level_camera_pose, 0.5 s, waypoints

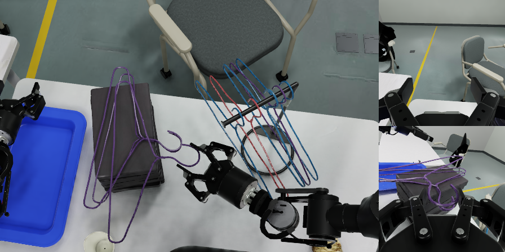R -4 962 282, -77 28 58, 54 -21 82, 54. L -426 978 480, 7 29 95, 100 0 -7, 87. Camera 1250, 0 94 35, 100 0 0
R499741321423528558554479582054 L394744370507529595600500493087

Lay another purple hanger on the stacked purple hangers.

R490749332426525562562491578038 L394745370506529595600500493087
